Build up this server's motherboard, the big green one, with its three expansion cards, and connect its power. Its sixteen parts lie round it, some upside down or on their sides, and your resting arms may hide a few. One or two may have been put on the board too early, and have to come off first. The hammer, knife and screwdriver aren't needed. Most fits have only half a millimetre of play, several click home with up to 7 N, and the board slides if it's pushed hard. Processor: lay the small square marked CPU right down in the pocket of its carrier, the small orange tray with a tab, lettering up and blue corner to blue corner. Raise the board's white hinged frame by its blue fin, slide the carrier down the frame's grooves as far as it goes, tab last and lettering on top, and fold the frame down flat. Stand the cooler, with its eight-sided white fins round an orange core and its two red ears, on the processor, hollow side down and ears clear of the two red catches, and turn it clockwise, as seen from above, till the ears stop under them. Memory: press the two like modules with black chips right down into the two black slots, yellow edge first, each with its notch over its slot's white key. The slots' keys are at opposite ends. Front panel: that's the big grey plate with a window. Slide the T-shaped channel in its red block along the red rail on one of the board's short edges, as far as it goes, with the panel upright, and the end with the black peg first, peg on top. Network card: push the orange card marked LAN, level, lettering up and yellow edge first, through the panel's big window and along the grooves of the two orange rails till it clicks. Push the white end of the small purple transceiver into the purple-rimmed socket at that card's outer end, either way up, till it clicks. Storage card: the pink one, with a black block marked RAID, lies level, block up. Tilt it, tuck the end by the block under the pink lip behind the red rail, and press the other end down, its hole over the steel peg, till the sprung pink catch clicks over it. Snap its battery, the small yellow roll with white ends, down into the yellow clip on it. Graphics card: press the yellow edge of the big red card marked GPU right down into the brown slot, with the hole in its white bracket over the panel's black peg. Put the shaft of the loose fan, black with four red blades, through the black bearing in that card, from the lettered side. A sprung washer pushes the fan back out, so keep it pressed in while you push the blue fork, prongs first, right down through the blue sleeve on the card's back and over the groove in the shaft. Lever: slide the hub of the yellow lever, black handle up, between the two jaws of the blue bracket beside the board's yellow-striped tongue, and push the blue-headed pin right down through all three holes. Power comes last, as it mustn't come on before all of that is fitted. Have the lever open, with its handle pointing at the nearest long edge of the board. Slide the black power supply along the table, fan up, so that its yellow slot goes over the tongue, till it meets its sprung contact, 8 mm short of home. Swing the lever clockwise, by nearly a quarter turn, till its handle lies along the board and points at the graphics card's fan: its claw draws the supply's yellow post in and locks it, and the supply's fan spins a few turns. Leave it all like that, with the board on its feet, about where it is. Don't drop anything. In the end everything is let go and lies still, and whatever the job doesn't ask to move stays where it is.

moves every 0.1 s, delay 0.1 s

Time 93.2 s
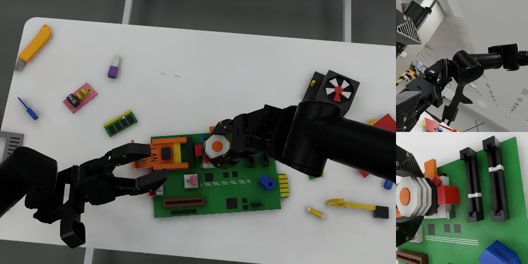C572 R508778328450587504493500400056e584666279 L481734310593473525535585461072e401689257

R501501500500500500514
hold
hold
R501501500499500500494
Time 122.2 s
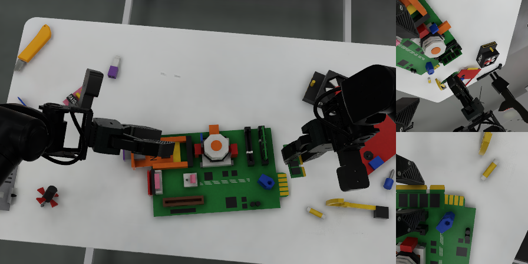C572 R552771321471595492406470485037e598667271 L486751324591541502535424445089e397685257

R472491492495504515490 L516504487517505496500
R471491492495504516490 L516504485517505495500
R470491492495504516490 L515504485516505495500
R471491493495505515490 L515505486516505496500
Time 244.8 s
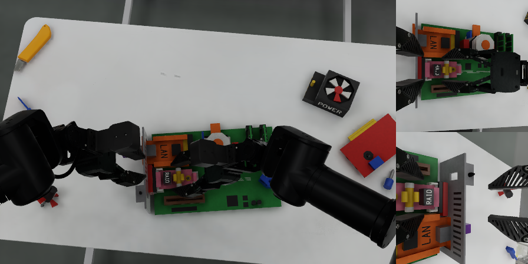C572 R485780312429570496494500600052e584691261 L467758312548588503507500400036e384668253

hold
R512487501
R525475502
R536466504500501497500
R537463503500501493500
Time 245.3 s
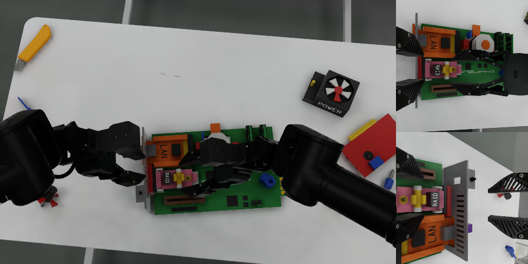C572 R492775311430571495494501600052e591688260 L467758312548588503507500400036e384668253

R535470500501501492473
R534480499502501492473
R533487496501502492479
R534490496500502493492
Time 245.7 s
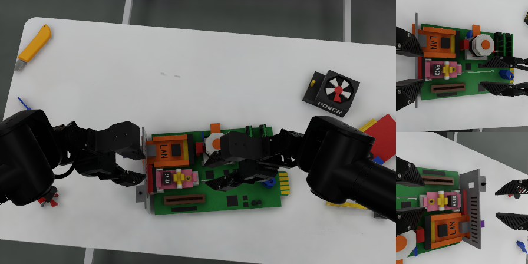C572 R507766310439579497497502600030e604680259 L467758312548588503507500400036e384668253

R535492496500501493500
R536495495500501493500
R534495495501501494500e518491487
R536496495501501494500e518492485
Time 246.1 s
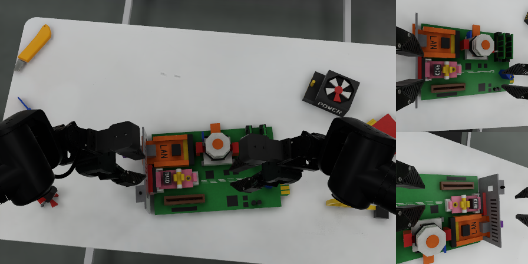C572 R521763308447585498499502600026e612674256 L467758312548588503507500400036e384668253

R535497495500501495500
R535498494500501495500
R537499495500502494500
R536499495500502494500
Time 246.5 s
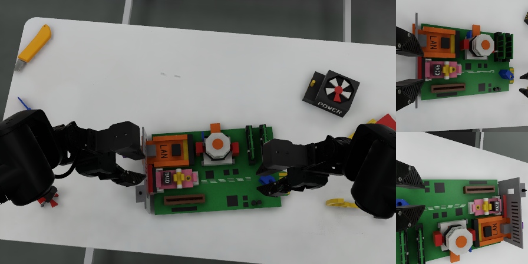C572 R536763306454589499501502600026e619670250 L467758312548588503507500400036e384668253

R536499495500501495500
R537500495500501495500
R537501495500501494500
R535501495500501494500
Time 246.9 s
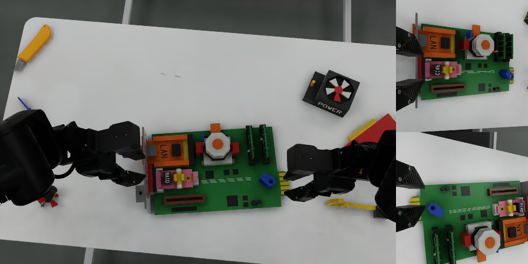C572 R551763303461592499503502600026e624665245 L467758312548588503507500400036e384668253

R535501495500501495500
R537502495500501495500
R537503495500501494500
R536504495500502494500
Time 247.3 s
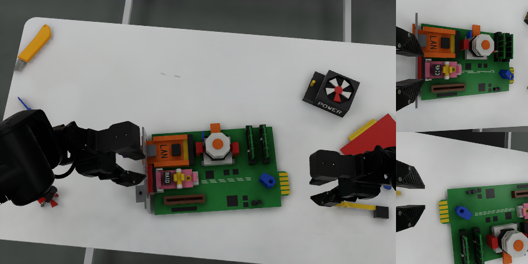C572 R565764301468595499504502600026e628662240 L467758312548588503507500400036e384668253

R535504495500502494500e507497485
R535506494500501494500e506498486
R535508493500502494500
R536509494500502493500
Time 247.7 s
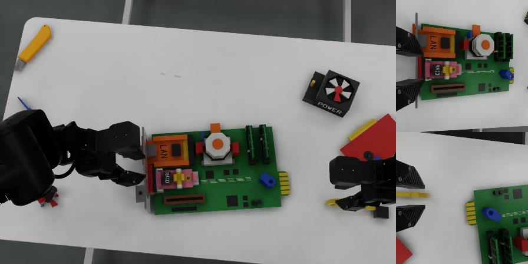C572 R579766299477597500506501600026e630660235 L467758312548588503507500400036e384668253

R535513494500502491500
R531515494499502491500
R526514494499502492500
R519510496500502494500
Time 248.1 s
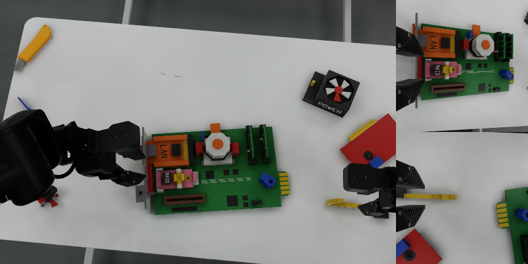C572 R593771297489599501509500600026e631659233 L467758312548588503507500400036e384668253

R509512497500501497500
R504514499
R501514499
R501511500500500499500
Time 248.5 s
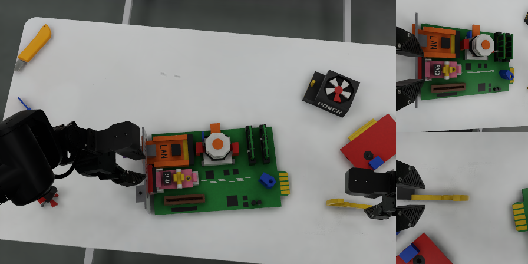C572 R596776296493600501510500599026e631661233 L467758312548588503507500400036e384668253

R501510500
R501509500
R501508500
R501508500500500499500
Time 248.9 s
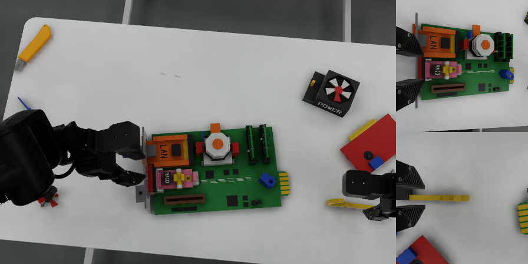C572 R597779296494600501510500599026e630663234 L467758312548588503507500400036e384668253

R501507500
R500504500
hold
hold
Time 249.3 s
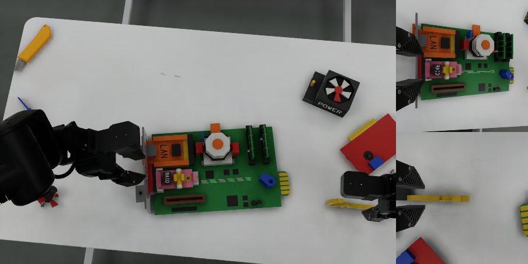C572 R597781296494600501510500599026e629664235 L467758312548588503507500400036e384668253

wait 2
R500511501
R500521502
R499520499
R500513499
R499506499
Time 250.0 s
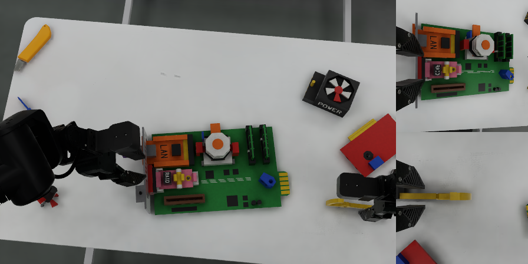C572 R597787296495600501510500599026e627667237 L467758312548588503507500400036e384668253

R499502499
R499500500500501500474
R499500500500501500474
R498500500500500500483
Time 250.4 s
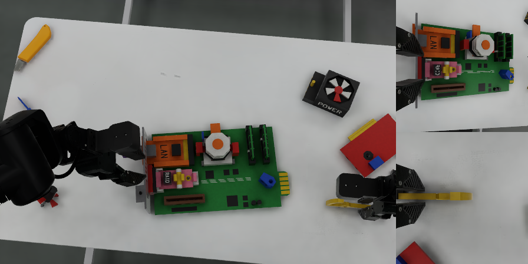C572 R597788296495600501511500599013e627668237 L467758312548588503507500400036e384668253

R498500500500500500491
R499500500500500500491
R500500500500500500491
R500489500
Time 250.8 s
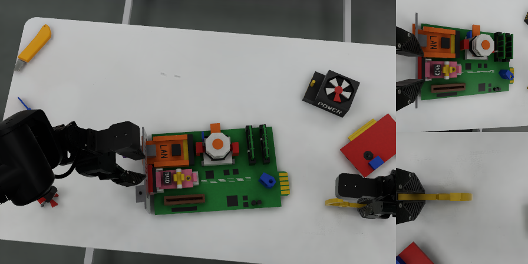C572 R597788296495600501511500599010e627667237 L467758312548588503507500400036e384668253

R500477500
R501465503
R502459504
R501474504
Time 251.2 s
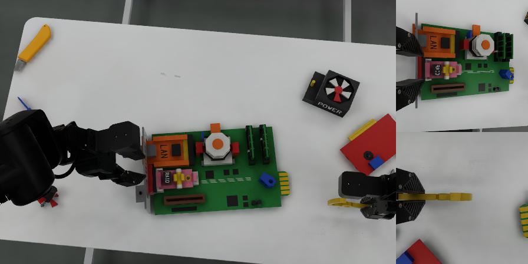C572 R596779295495600500511501599010e629664235 L467758312548588503507500400036e384668253

R502490504
R501498501
R502499501
R502499501
R502499501
R502499501
R502499501
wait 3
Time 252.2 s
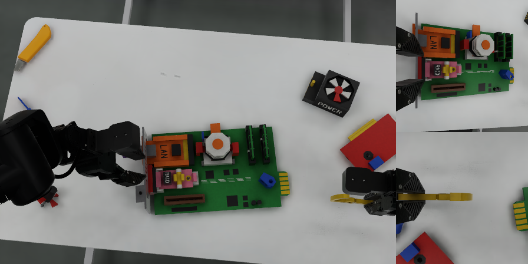C572 R596775296495600501511500599010e630661234 L467758312548588503507500400036e384668253

hold
R487498503497505505491 L509498497498493498500
R474495506493510510491 L518496495496485497500
R468493512493512511491 L523493494496483496492
R469493513493512510491 L523492495497483496492
R468493512493512511491 L522493494497483496494
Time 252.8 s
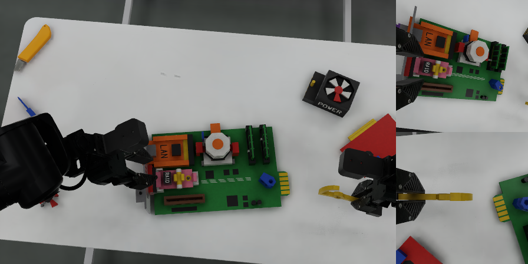C572 R587773297482598492524512596010e628663238 L474757310550586509528494404032e385670253

R467493512493512511491 L523493493496484495500
R469493511493512511491 L522494494496484495500
R467494509492512511491 L521494495497483496500
R468495509492513511491 L521494494496483496500
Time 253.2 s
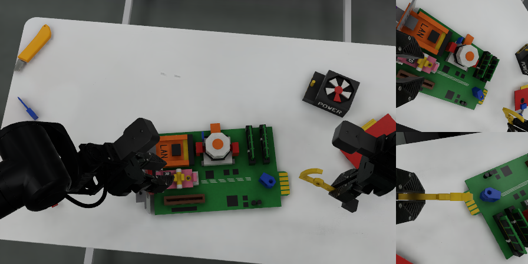C572 R574770302465593487538527589010e624667244 L482755308552584517551487415029e388676252

R467494509492513511491 L522494494496483495500
R469495509492512511491 L521494495496482495500
R468495510492512511491 L522494493496482496500
R467495509492513511491 L522494493496483496500e514524486
